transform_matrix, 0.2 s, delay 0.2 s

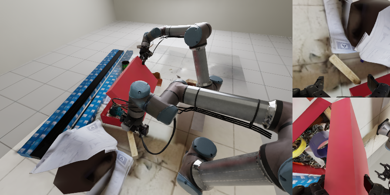R 609 -199 275, -14 83 -54, -76 26 60, 77. L 355 401 250, 17 -2 -98, 98 -7 18, 87. Camera 110 769 872, 31 -68 -66, -91 -42 0
right matrix: -0.637 -0.758 -0.138 0.609 -0.494 0.265 0.828 -0.199 -0.592 0.596 -0.543 0.275; gripper: 0.077
left matrix: 0.073 0.982 0.175 0.355 0.997 -0.071 -0.017 0.401 -0.005 0.175 -0.985 0.250; gripper: 0.087

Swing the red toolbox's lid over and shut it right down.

right matrix: -0.740 -0.658 -0.139 0.642 -0.453 0.335 0.826 -0.190 -0.497 0.675 -0.546 0.261; gripper: 0.080
left matrix: 0.073 0.982 0.174 0.355 0.997 -0.071 -0.017 0.401 -0.004 0.175 -0.985 0.250; gripper: 0.088
